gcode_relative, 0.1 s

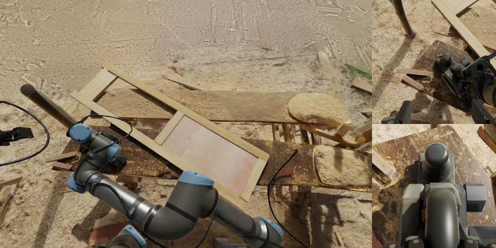R 561 447 127, 21 29 -93, 81 -58 0, 34. L 459 534 471, 35 13 -93, 35 -94 0, 74. Camera 224 -39 1081, 43 0 -90, -1 -100 0

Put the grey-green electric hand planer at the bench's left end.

T1 G91 G1 X0.1 Y0.1 Z-1.2 A0.0 B0.0 C0.0 S0.4
T2 G91 G1 X0.0 Y0.0 Z0.0 A0.0 B0.0 C0.0 S74.2
